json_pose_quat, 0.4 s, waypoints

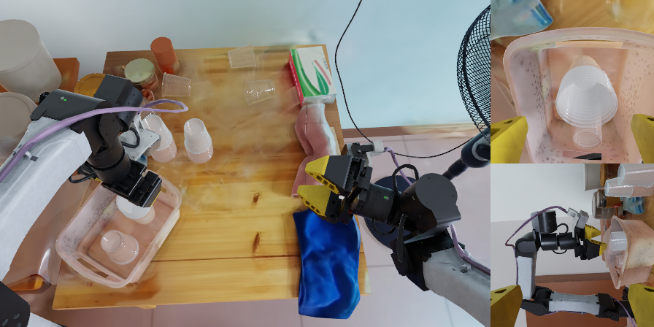R 285 -87 224, 31 95 1, -5 3 -100, 81. L 298 244 148, 0 5 -100, -42 -90 -5, 82. Camera 45 10 795, 43 1 -90, 3 -100 0
{"right": {"position": [0.285, -0.087, 0.224], "rotation": [0.705, -0.691, 0.129, -0.095], "gripper": 0.081}, "left": {"position": [0.298, 0.244, 0.148], "rotation": [0.026, -0.976, 0.218, 0.008], "gripper": 0.082}}

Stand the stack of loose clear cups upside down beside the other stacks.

{"right": {"gripper": 0.080}, "left": {"position": [0.285, 0.240, 0.152], "rotation": [0.002, -0.971, 0.237, 0.004], "gripper": 0.083}}
